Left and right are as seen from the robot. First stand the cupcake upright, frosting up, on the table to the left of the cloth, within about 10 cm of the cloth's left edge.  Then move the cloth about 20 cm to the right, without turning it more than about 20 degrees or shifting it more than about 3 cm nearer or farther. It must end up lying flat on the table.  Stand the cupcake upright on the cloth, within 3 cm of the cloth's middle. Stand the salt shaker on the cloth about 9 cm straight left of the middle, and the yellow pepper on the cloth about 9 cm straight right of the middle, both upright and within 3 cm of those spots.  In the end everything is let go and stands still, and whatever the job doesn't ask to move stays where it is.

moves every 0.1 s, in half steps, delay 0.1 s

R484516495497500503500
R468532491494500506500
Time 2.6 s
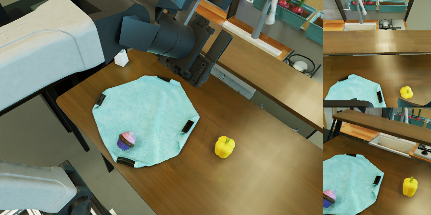C556 R517593336555566551568500426075

R451552484486500517500
R438578475475502527500
R435594472469504535500
R437596471467504535500
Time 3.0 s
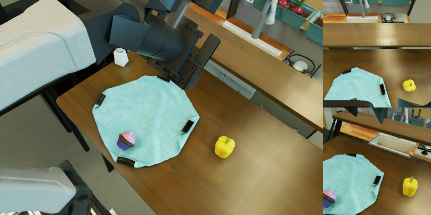C556 R510596334550572548569500428075

R439596473465504536500
R437600471463504536500
R435600472461504537500
R434598470461506537500
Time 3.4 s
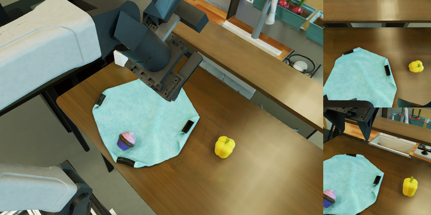C556 R500605331537585537570501428075

R434596468463506536500
R433594466463506536500
R431592465461504537500
R429590465461504537500
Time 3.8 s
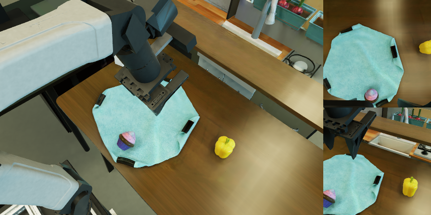C556 R491616329523595523569501428075

R447570470471504528500
R451564471473504527500
R452562473474504525500
R447566470473502527500
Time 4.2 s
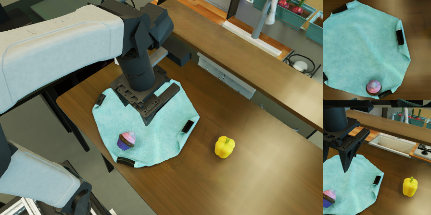C556 R485624327513599511569499427075

R454554472478502524500
R463548476484502517500
R468546478486502515500
R470548478488502514500
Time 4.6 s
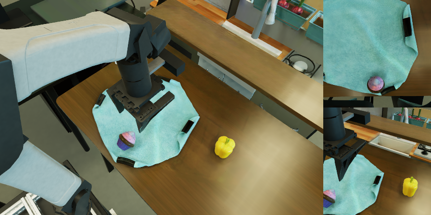C556 R481629325506600505569499427075

R473546479487502512500
R473542479489502512500
R473542481489502512500
R475542479487502512500
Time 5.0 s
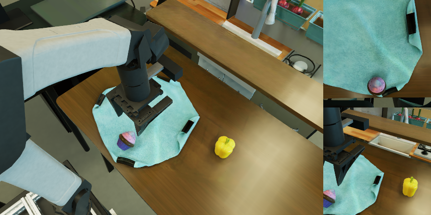C556 R480632325505600504569499427075

R475540479487502512500
R475534479489502512500
R477528480490500509500
R478526482490500509500
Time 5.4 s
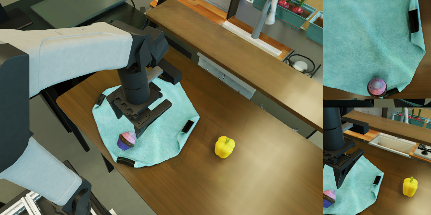C556 R479635325504600503568499427075

R480524481490500509500
R480524481490502509500
R480524481490502509500
R483520484492502509500
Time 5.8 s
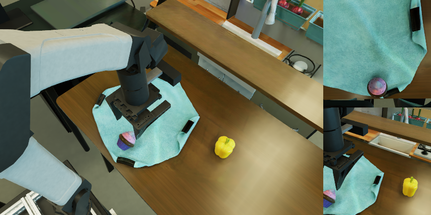C556 R478636324503600502568499427075

R489510491495500506500
R495504497
hold
hold
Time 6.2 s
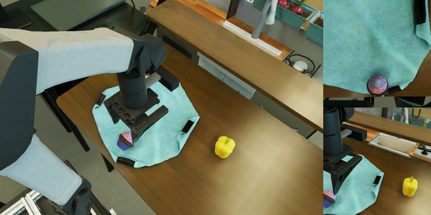C556 R477637323500600499568499427075

hold
hold
R499520496
R496540495
R495558491496502501500
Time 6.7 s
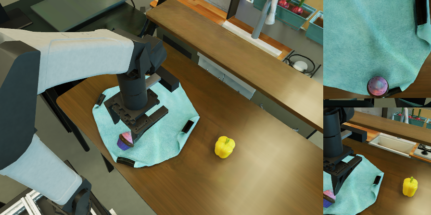C556 R477639323500600500568500427075

R495564489
R496556493
R498544494
R499524498
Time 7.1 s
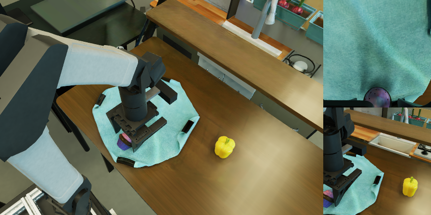C556 R476650322500600499568499426075

R499510498
R502502499
hold
R503498503501500498460
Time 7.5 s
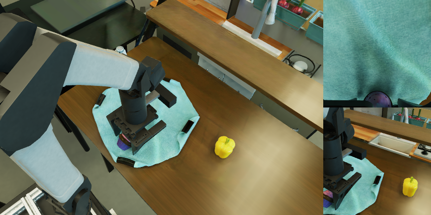C556 R476652321499600498568499426075

R502498501501500498460
R502498501501500498460
R504498501501500498460
R504498501502500499460
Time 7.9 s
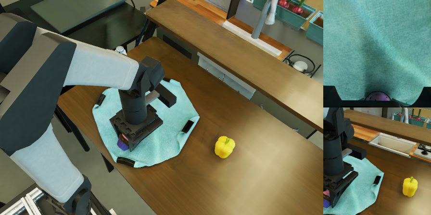C556 R476652321499600498568499426047

R502498501500500500460
R502470501
R503442503
R502420529508498491490
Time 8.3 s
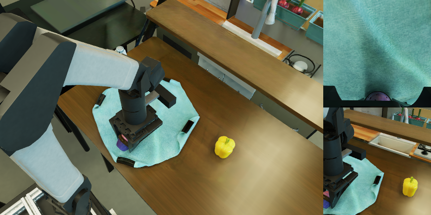C556 R474651319497600495568498426047

R508410567522494483490
R500426590532488474490
R494446590535484470490
R489466587534484469490
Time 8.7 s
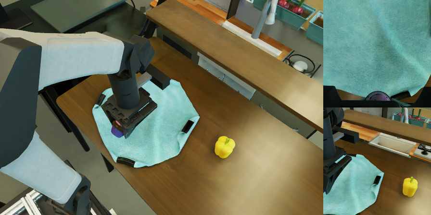C556 R472641327504600504572500431047

R492474588536484468490
R490480585534484469490
R487486575532484469490
R487492567531484472490
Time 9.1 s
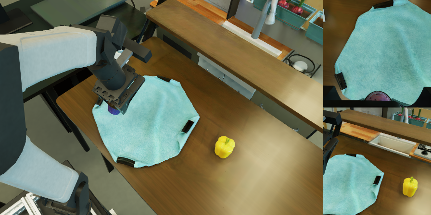C556 R469638344518595528581502441047

R486496563531484472490
R488494564534484473490
R488494562534482473490
R488494562532482475490
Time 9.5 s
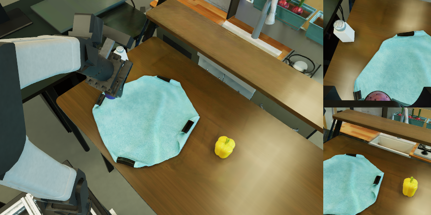C556 R465639358525583550587503451047

R487496560530480474490
R487502560530480476490
R486516557526478475490
R487532552522478476490
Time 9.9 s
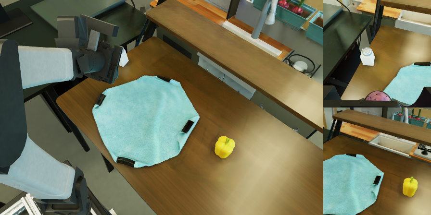C556 R462635373527562573592506462047

R486538550523478478490
R493536525509486483490
R492546515502488487490
R491544519503490489490
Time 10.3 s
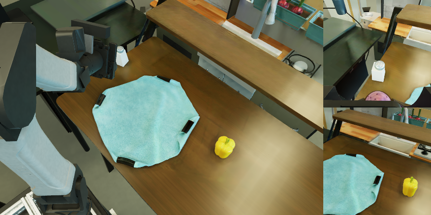C556 R459638383524547585596503471047

R491546524503490491490
R493544511498492492490
R494542502496494495490
R496536499494494495490
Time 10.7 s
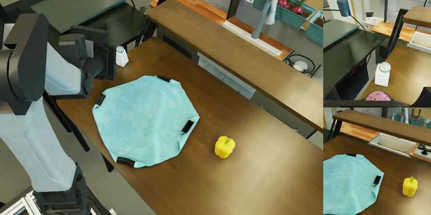C556 R458643387523542588597502474047

R497536497494496495490
R497536497495496497490
R497532497495496497490
R496534495493496498490
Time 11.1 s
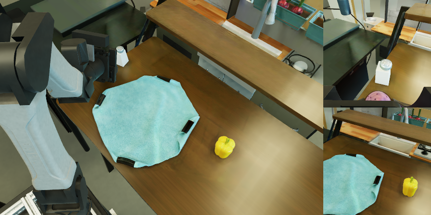C556 R458646387523541588597501474047

R496532495495496497490
R499526496495496497490
R498522494495496497490
R499516496495496497490
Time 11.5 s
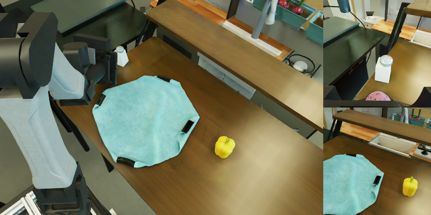C556 R458649387523541588597501475047

R497514497495496497490
R497514497495498497490
R497514497495498497523
R498512499496498499523
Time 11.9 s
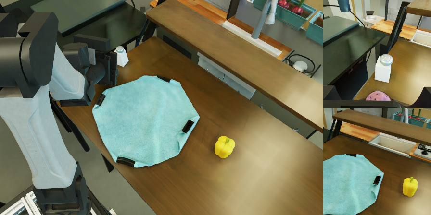C556 R458650387523542588597500475047

R498506501498498499522
R498502501
hold
hold
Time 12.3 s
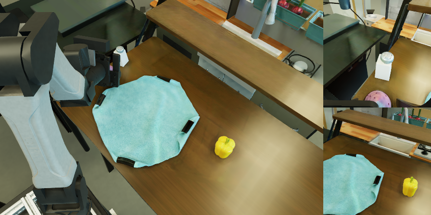C556 R458651386522543588597499476069

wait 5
R500472492500500500505
R497446482500500500505
R509412474506504500500
R520390471513508500500
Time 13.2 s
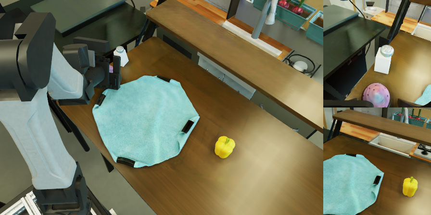C556 R458650383522548585597497476074

R541410456507520502500
R553434448501528504500
R573454444499542504500
R583462443499550504500
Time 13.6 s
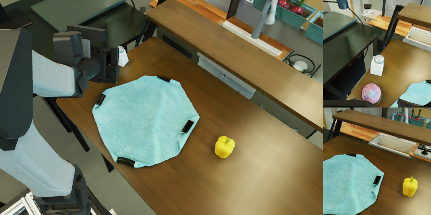C556 R461638377526550583596498472074

R587466442499554504500
R590464445501556504500
R590458452506558505500
R589452456507558504500
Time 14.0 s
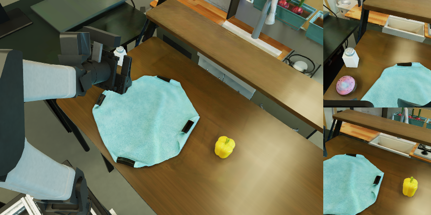C556 R472638366542558570587495451074

R589444462510558505500
R588438467514556504500
R586438467516556504500
R586442465513556502500
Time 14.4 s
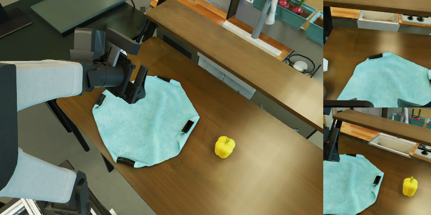C556 R483636356557564552572494431074

R585444463511556503500
R587444463513554502500
R584446462513554502500
R584452460513554502500
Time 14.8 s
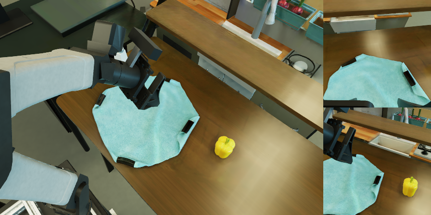C556 R495633348565568534552493415074

R582454460513554502500
R583458458511554503500
R583464456507552504500
R582468454507552504500
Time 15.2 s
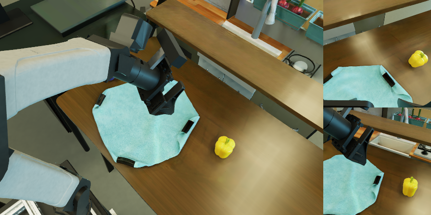C556 R506629340568571516528495404074

R582468454509552503500
R582468454509552503500
R580470454509550503500
R581474456509550503500
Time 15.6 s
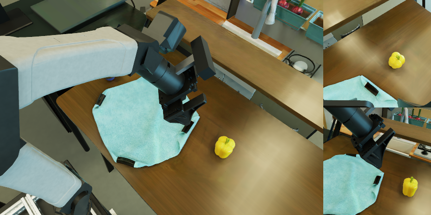C556 R518627331565576498503494400074

R578484455509550503500
R579494457511550503500
R556494472511534501500
R546506480510528499500
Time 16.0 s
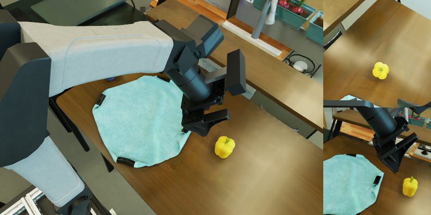C556 R529626323559579482479494402074

R541512485510522499500
R545518482508522500500
R536508489510518497500
R532504496508512493500
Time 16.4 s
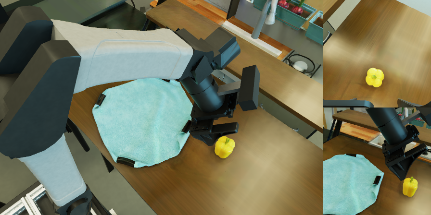C556 R533631319554581477470493405074

R530502501510510491500
R527508498508508493500
R521514494505508496500
R516516491503508497500
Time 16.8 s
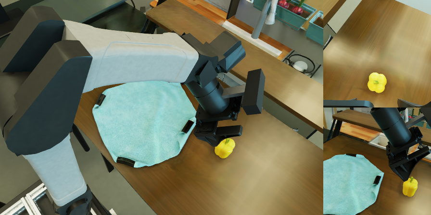C556 R536632320556580478467496406074

R512520490502506499500
R510520486502506499500
R510522484502508499500
R505520484500506500500
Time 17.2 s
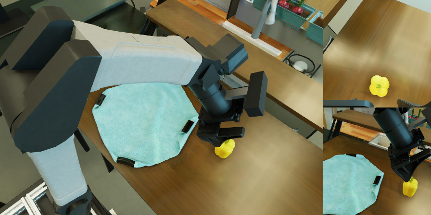C556 R538634320556580478467498406074

R502516485
R500512485
R500510485
R500508487
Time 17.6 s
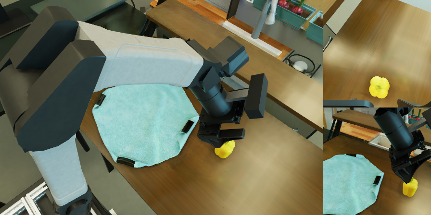C556 R538635320556580478466498406074

R502508487
R503506489
R501504491
hold
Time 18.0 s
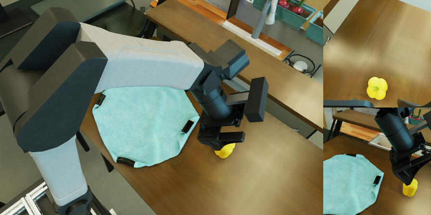C556 R538636318555580477465497406074

hold
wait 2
R510508499504508505500
R518516499506514513500
R521528500510522520500
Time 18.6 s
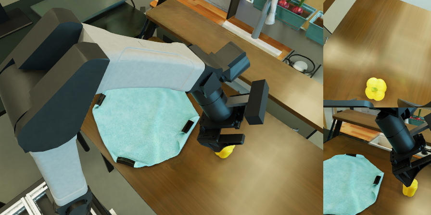C556 R538638317553581476463496407074

R526524509517526520500
R527526515521526514500
R528530516521522513500
R521532514515514508500
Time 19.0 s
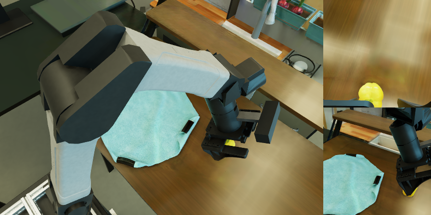C556 R540645315539588472451495413074

R519528515511506503500
R518510518508502500500
R513500515506500498500
R510494512
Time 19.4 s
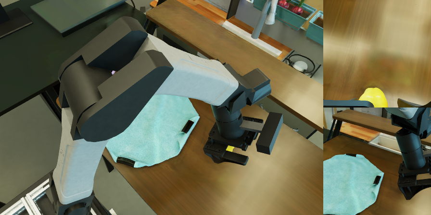C556 R542651315535590474447496415074

R511492509
R511492509
R511492509
R511492509503500497460
R511492507503500497460
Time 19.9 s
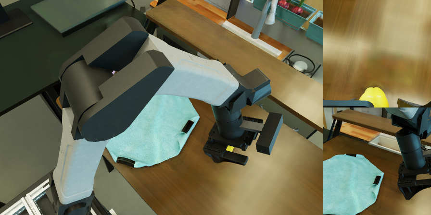C556 R542651316535590475447497415066

R508494506502500499460
R503498503500500500460
R501500502500500500462
R498500499500500500462
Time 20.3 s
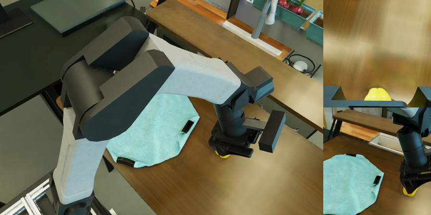C556 R543650317536590476447499415039

R498500499500500500462
R498474499
R497446497
R517424488501494498490
R542406481504486493490
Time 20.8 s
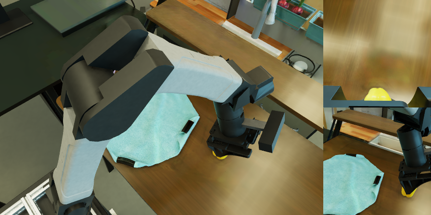C556 R541648316532591474447494415039

R560414465505476490490
R563428453503468491490
R560450450502460493490
R561464452502456493490
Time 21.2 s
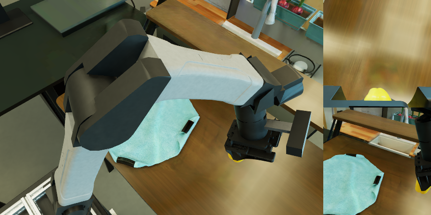C556 R550640309534591478452497412039

R561476454502452493490
R561488452499452498490
R556506451498452501490
R555520454498452501490
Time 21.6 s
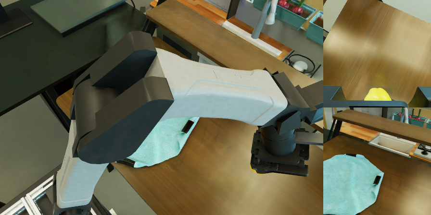C556 R561636300541590487468500405039

R533520471497462503490
R528524481498468501490
R528526489499472498490
R528528487499474498490
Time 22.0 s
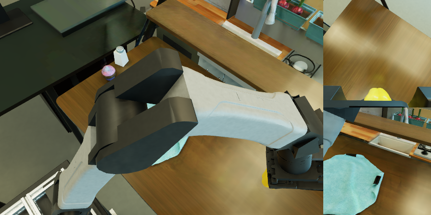C556 R566641294541591492483499401039

R519524486498480501490
R512520492498486499490
R513516500499490496490
R509516501499492498490
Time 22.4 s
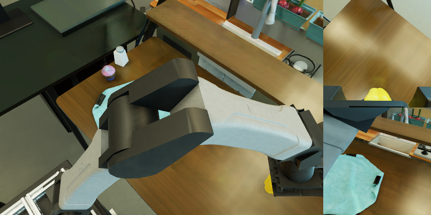C556 R569645291541591496490500400039

R500524500498494501490
R498528499
R495530497
R489534497497496505490
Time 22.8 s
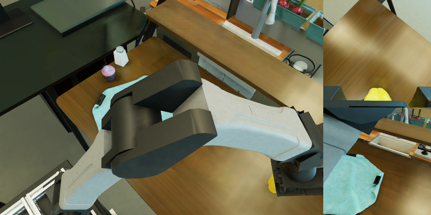C556 R571646292544590497492500400039

R484534496498496507490
R482532495498496507490
R482526497498496507490
R482522497498496507490
